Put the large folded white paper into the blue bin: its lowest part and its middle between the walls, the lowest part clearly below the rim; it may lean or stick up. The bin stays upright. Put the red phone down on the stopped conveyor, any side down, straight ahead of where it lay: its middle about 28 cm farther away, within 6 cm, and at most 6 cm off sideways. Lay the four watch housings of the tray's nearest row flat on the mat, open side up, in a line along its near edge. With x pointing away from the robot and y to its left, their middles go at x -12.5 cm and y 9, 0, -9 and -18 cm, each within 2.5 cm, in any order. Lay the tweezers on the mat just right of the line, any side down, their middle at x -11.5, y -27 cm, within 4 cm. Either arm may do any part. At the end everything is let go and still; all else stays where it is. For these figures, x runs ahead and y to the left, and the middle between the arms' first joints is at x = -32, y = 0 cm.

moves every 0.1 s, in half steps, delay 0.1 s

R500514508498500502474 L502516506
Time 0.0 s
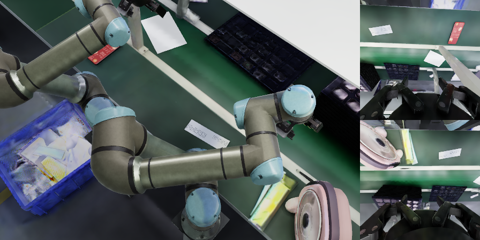C562 R595752390531588535427499568088 L478748498533587537425500566088

R499528518498500502474 L503530512500498500500
R498566542494502506475 L509572526502494498500
R497594558490502509491 L512600539502492498500
R496624578487502513500 L513632551502490498500
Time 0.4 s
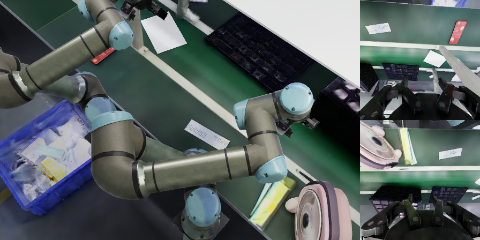C562 R594762396529590532427499569062 L479759502533586539423500564088

R496630584485502513500 L515640555502490498500
R495632594485502513500 L515648557502490498500
R493628598485502513500 L515648559502490498500
R495622606487502513500 L517646563502488498500
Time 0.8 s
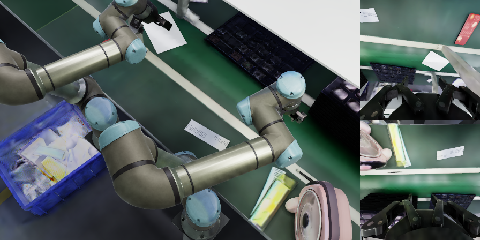C562 R594786413521595523428499570062 L482785513531585542419500559088

R492616612487502511500 L519644567504488498500
R494604624487502511500 L520640573504488498500
R494596628487502511500 L522638577504488498500
R495584636487502511500 L524634583502488498500
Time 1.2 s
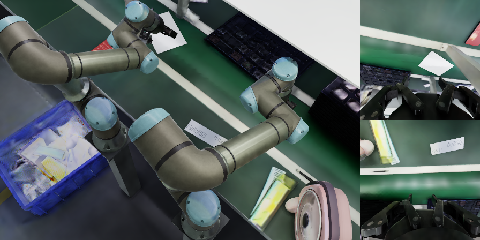C562 R592806434514598515429499571062 L486811526529584546415500553088

R495578638490502509500 L524632585502486500500
R495570646490502509500 L520624587502488500500
R493568646490502509500 L516618585504488498500
R493566648489502511500 L488590581504492498500
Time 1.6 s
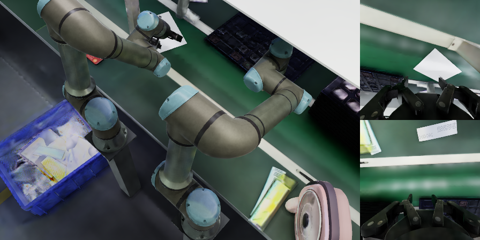C562 R592819461508599508430500572062 L490835542526583550411500546088

R493568646490502509500 L462566576
R493564636490502509500 L453532560
R492560626492502508500 L462520542
R495542590494502508500 L483506519
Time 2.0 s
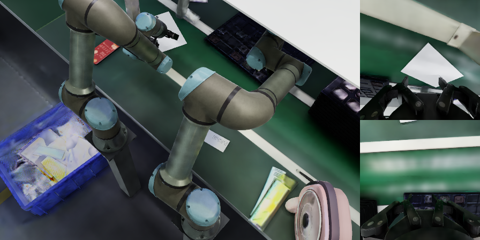C562 R590831486502600502431500572062 L483843553525582551410500544088

R495530562496500506500 L494502508
R499512526
R497506512
hold
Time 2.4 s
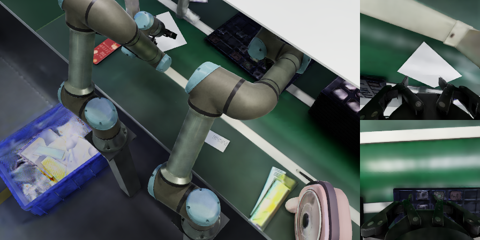C562 R590834494500600500431500572062 L482844554525582551410500544088

hold
R502516504 L502510504
R503532510 L502522506
R505556518 L503542510500498500500
R507570522 L505554512
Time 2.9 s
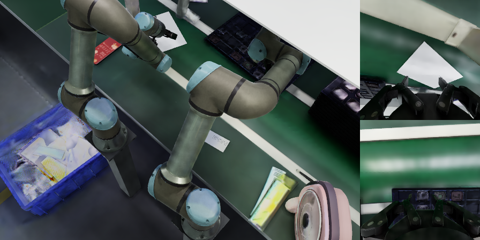C562 R591839495500600500431500572062 L482847555525582552410500544088

R505566514 L505550512
R502552506 L505540510
R498532500 L502526506
R498526500 L500524502
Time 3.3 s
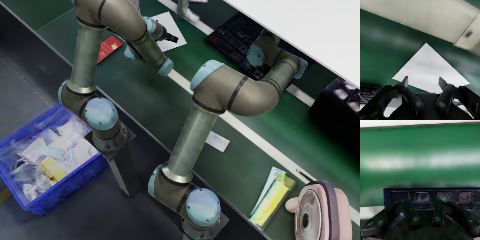C562 R591849497500600500431500572062 L483855557525582552410500543088

R500514500 L498516500
R500508500 L500512500
R500502500500502500465 L500508500
R500502500500502500465 L500508500
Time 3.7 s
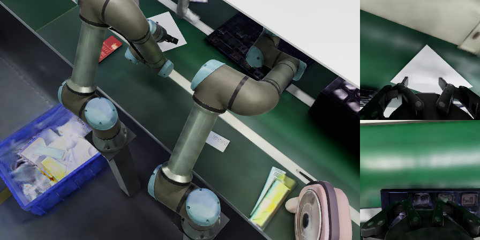C562 R591851497500600500431500573060 L483857557525582552410500543088

R500500500500500500466 L500508500
R500500500500500500479 L498508500
R500486498500500500479 L498508498
R500472498500500500479 L498508498
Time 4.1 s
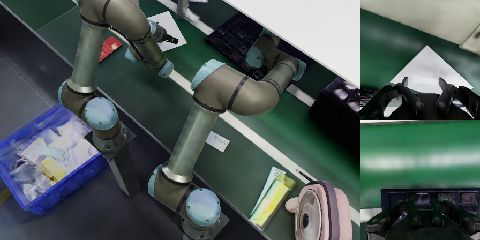C562 R591851497500600500431500573048 L484857557525581552410500543088

R494446494 L498508498
R492428492 L498508498
R487432487 L498508496
R487448487 L498508496
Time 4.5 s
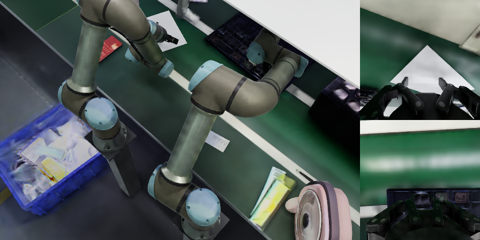C562 R590840495500600500431500573048 L484857557525581552410500543088

R490474492 L498508496
R496488496 L498508496
L498508496
R500496500 L498508496
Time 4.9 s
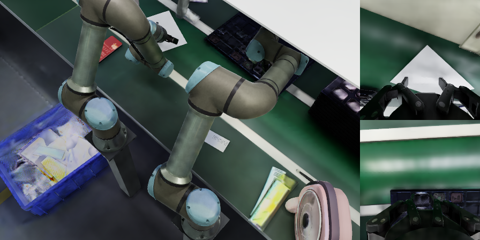C562 R589838494500600500431500572048 L484857557525581552410500543088

R500494502 L498508496
R500496502 L498508496
L498508496
L498508496
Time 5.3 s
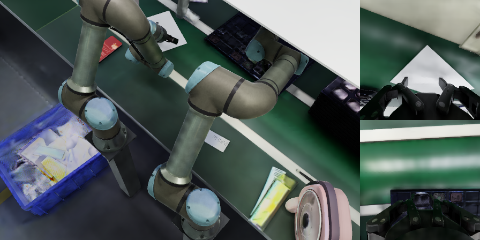C562 R589837494500600500431500573048 L484857557525581552410500543088

L498508496
L498508496
L498508496
L498508496
L498508496
R495500484 L496504496498494500500
R488500469 L496500496498490500500
R470500426 L500500496498492500500
R459502398 L504502498
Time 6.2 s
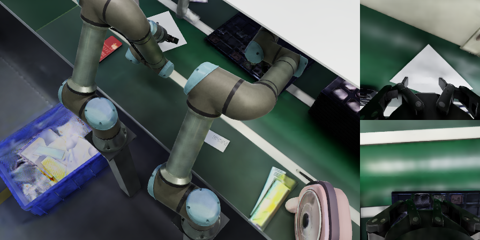C562 R586837489500600500431500573048 L483857557523582553408500539088

R447500367498498500490 L510502502498486500500
R443500359 L514502505498472500500
R439500351498496502490 L522502505500452500500
R441502351 L526502505500444500500
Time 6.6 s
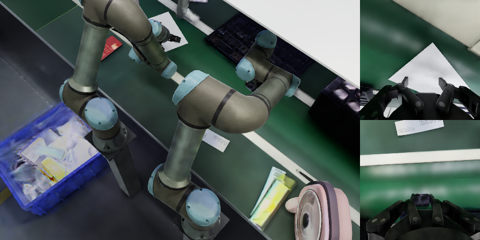C562 R575837464499600499430500572048 L485857558515582555403501525088

R441502353 L530502506500436500500
R439502353500498500490 L528502505498436500500
R439500353500496500490 L526502505500446500500
R439502353 L522502503500456500500
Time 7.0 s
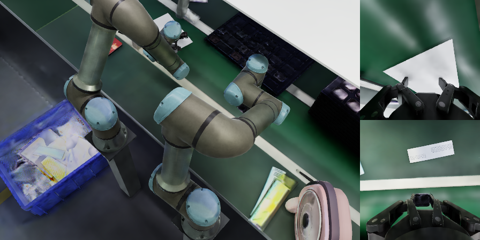C562 R564837436499600499429500571048 L491857559492582557401500485088

R441502353498496500490 L514502503500472500500
R439502351 L508502500500480500500
R439502351498496502490 L502502500500492500500
R439502351
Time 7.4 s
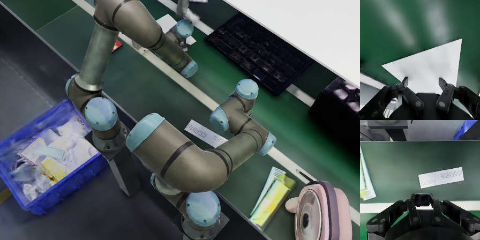C562 R553837409499600498428500569048 L493857559484582555404501471088

R443506363
R444510371500498500490
R457538406
R465562434
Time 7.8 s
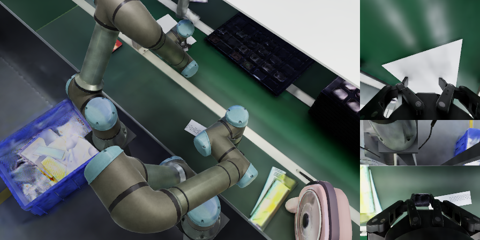C562 R543839386498600498427500568048 L493857559484582555404501471088

R476570467
R483560477
R493542490
R496532494
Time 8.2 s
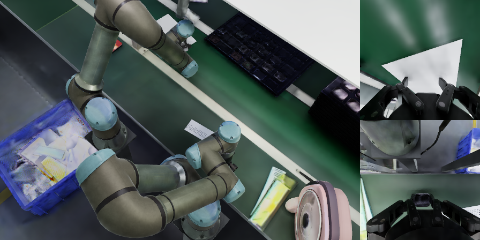C562 R540850381498600498427500568048 L493857559484582555404501471088

R498516498
R498510498
R498502498498500502514
R498502498498500502514
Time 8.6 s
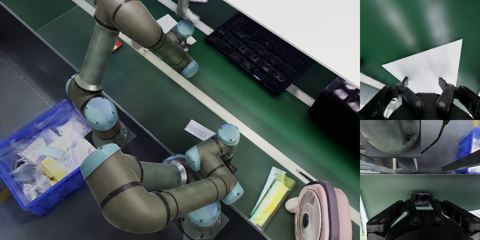C562 R540852381498600498427500568048 L493857559484582555404501471088

R498500498498500500514
R500500500500500500507
hold
hold
